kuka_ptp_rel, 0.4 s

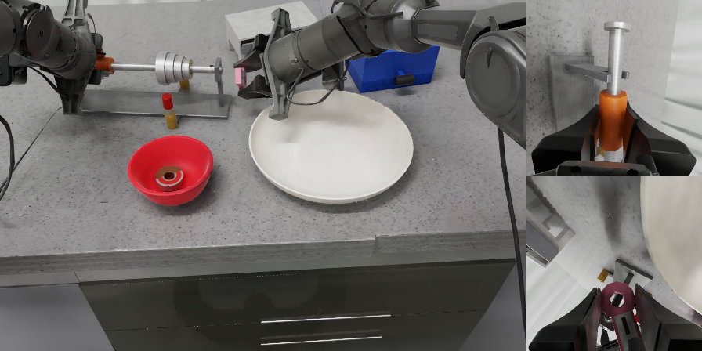R joints 17 116 -87 60 37 58, 473 -27 56, 42 66 -62, -86 6 -50, 36. L joints -13 105 -79 13 23 -106, 505 201 71, 71 -5 -70, 70 -10 71, 24. Camera -133 -34 480, 69 -1 -72, -4 -100 -2

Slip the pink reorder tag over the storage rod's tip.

R: PTP_REL {A1 0.11, A2 0.11, A3 -0.13, A4 -0.03, A5 -0.15, A6 0.53}
R: GRIP(0.0)
L: GRIP(0.0)
